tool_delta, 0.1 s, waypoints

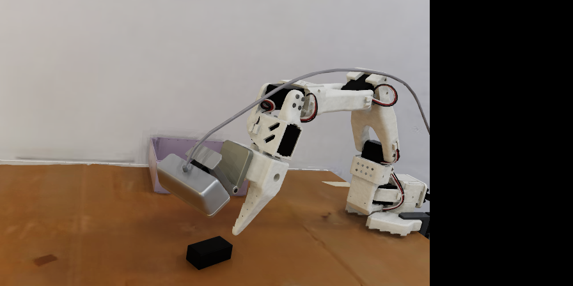R 46 220 442, -22 96 -18, 65 1 -76, 47. Camera 274, 4 28 96, 99 -14 0

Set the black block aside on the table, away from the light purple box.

R499501501500500499500
